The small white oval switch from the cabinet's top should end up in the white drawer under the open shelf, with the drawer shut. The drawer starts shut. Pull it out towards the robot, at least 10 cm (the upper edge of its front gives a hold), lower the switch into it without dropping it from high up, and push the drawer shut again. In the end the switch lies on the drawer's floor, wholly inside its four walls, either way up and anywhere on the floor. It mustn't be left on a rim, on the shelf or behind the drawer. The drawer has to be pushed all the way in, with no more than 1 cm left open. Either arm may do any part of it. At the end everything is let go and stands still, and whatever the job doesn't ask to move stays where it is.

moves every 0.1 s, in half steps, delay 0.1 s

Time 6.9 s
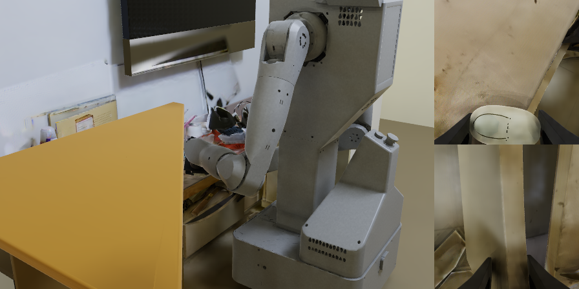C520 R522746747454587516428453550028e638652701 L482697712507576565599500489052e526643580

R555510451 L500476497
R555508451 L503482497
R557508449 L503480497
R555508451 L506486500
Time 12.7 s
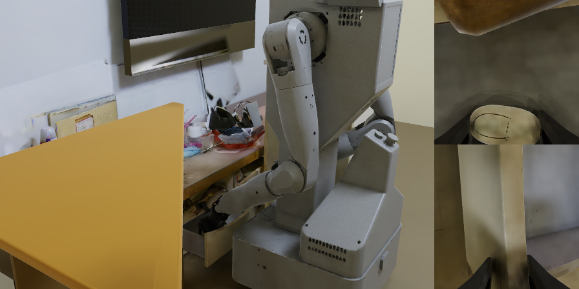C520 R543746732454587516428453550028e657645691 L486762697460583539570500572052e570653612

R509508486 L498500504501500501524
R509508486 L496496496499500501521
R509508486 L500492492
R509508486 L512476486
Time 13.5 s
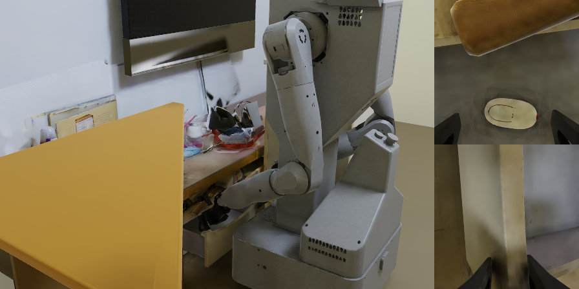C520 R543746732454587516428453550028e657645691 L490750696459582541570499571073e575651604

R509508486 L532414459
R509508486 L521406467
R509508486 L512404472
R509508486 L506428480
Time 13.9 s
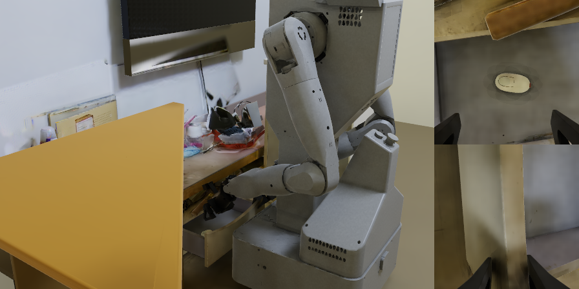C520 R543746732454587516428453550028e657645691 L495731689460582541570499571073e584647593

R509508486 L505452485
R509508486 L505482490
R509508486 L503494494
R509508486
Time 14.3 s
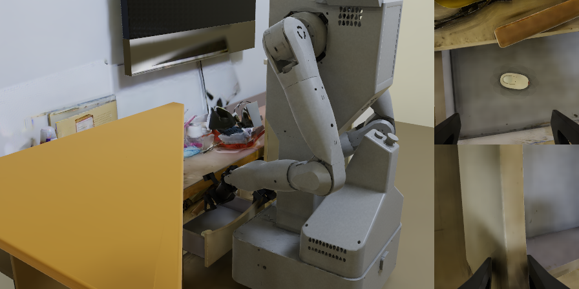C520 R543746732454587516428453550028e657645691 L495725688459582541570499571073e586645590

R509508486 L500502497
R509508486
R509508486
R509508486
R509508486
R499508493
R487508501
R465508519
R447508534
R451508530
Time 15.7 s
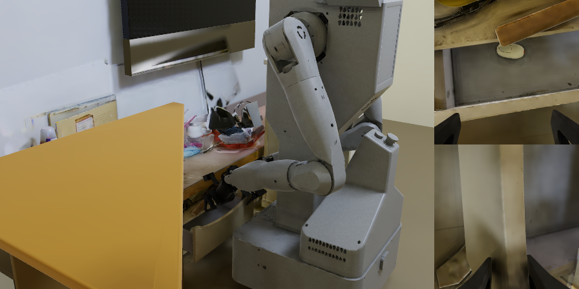C520 R530746741454588516427453550028e646650698 L495725688459582540570500571073e586645590

R444508531
R451506524
R463508516
R473506509
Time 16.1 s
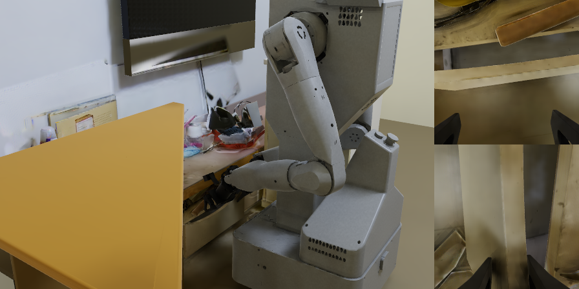C520 R520746748455588516427453550028e636653702 L495725688459582540570500571073e586645590

R480506505
R486506500497502500505
R490506495
R496508493497502500514
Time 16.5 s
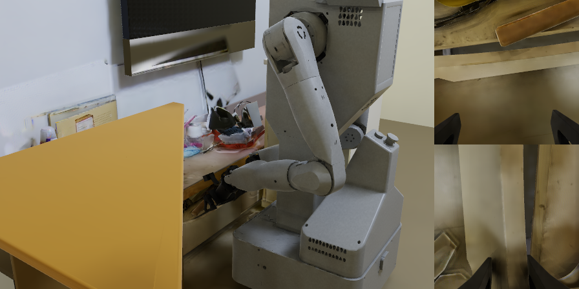C520 R516746751455588516427453550028e633653704 L495725688459582540570500571073e586645590

R497506491497502500514
R502500490497502500516
R500488492499500501507
R512474489
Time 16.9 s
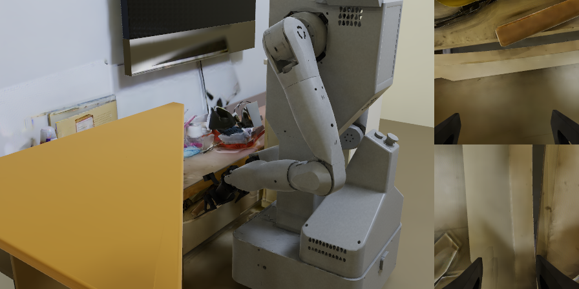C520 R517747750455588516427454551045e633653704 L495725688459582540570500571073e586645590

R519460488
R533446488
R544438486
R552428482
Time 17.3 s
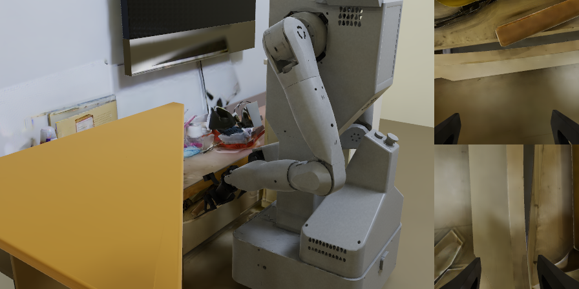C520 R520738747454588515427453550046e640652702 L495725688459582540570500571073e586645590

R556426481
R543444484
R530464488
R516484493
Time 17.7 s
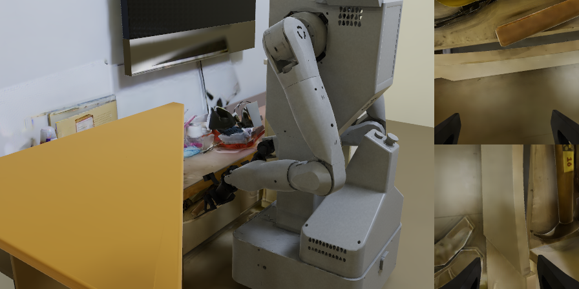C520 R529726743454588514427454550046e652648699 L495725688459582540570500571073e586645590

R507494502
R500496503
R498498504
R500498503
R500498503
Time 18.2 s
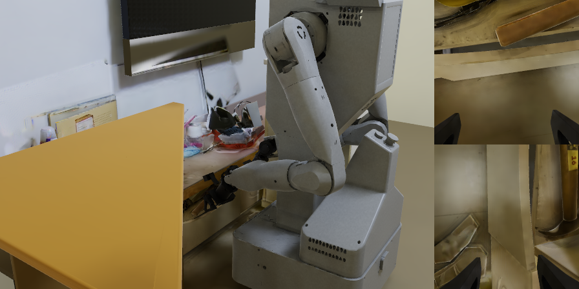C520 R530725743455588514427454551046e653648699 L495725688459582540570500571073e586645590

hold
hold
hold
hold
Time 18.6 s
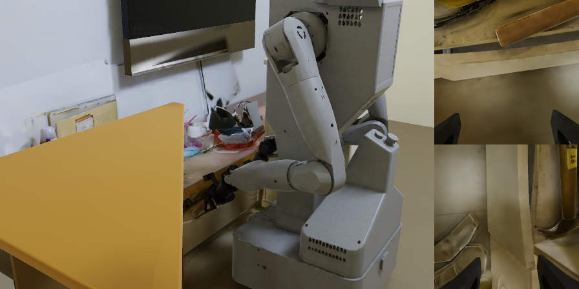C520 R530725743455588514427454551046e653648699 L495725688459582540570500571073e586645590

hold
hold
hold
hold
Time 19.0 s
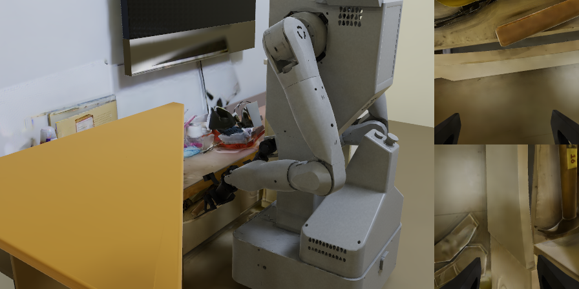C520 R530725743455588514427454551046e653648699 L495725688459582540570500571073e586645590

hold
hold
hold
hold
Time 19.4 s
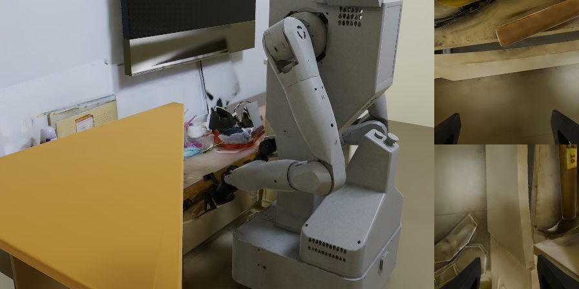C520 R530725743455588514427454551046e653648699 L495725688459582540570500571073e586645590

done
